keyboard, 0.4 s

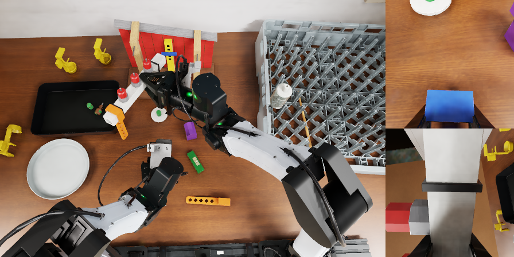R -117 551 342, -87 6 49, -2 99 -16, 24. L -90 772 210, 0 66 75, 100 3 -2, 31. Camera 792, 0 93 36, 100 0 0

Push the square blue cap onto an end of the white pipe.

R> a4 f5 w3 q5 x12 L> a8 r53 s17 e1 l1 x12
